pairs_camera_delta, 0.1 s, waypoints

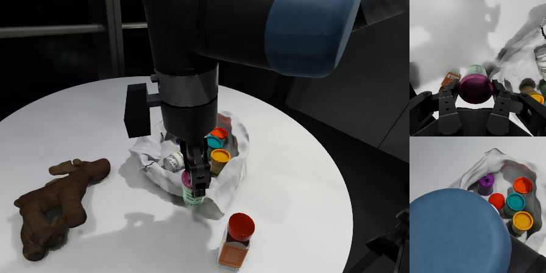R -16 67 398, 3 79 61, -21 -59 78, 47. Camera 438, 13 -81 -58

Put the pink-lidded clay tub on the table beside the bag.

position x=-9 y=+33 z=-19 rotation rx=+0.7 ry=-3.9 rz=-2.1 grip=-40
